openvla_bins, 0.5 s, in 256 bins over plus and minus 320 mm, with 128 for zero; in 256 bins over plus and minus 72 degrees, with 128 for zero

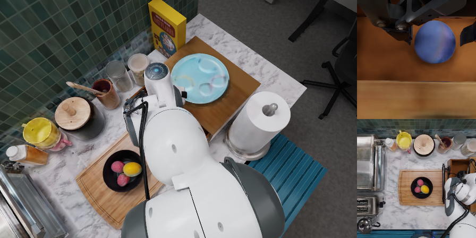R -64 -2 949, 0 36 93, -72 -64 25, 85. Camera 943, 0 -35 -93

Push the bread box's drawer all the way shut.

126 117 95 128 128 128 255
